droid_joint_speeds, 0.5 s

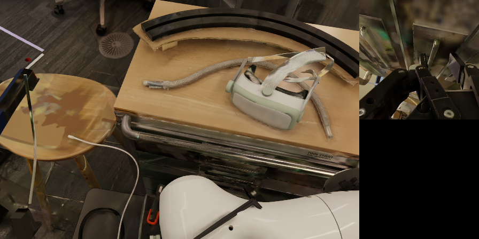R joints -66 89 0 -97 68 83 74, 330 -118 -276, 70 69 18, 24 1 -97, 35. Camera -102 14 794, 51 11 -85, 21 -98 0

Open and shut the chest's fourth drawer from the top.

[0.02, 0.11, -0.01, 0.09, 0.07, 0.18, 0.16, 0.70]
